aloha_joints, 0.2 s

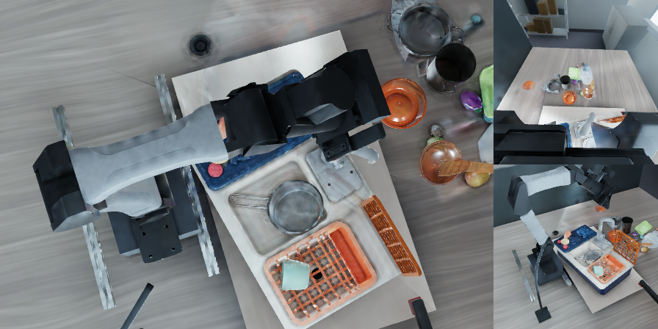R joints 1 72 72 -42 1 0, 337 5 324, 75 0 -66, 1 -100 1, 74. Camera 126 -181 1525, 4 13 -99, 95 -30 0
[0.019, 1.257, 1.260, -0.725, 0.011, -0.001, 0.99]

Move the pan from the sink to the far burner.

[0.015, 1.251, 1.249, -0.743, 0.018, 0.011, 0.91]
